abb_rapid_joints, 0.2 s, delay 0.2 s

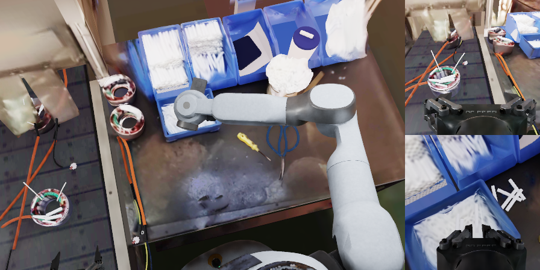R joints 5 66 -65 79 147 10 78, 573 -140 51, 27 -22 -94, -64 -77 -1, 19. L joints 128 -70 -75 -135 -27 31 31, 304 348 167, 78 -21 -59, -27 -96 -2, 102. Camera 111 64 1253, 31 -14 -94, -42 -91 0
T_ROB_R: MoveAbsJ [5.2,65.8,-65.4,79.3,147.4,10.3,77.5], vmax, fine, tool0;
T_ROB_R: g_MoveTo 18.7;
T_ROB_L: MoveAbsJ [128.0,-70.5,-74.5,-135.2,-27.3,30.7,31.2], vmax, fine, tool0;
T_ROB_L: g_MoveTo 101.8;

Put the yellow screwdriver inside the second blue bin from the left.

T_ROB_R: MoveAbsJ [7.9,61.9,-64.8,85.9,148.0,8.7,79.7], vmax, fine, tool0;
T_ROB_R: g_MoveTo 46.2;
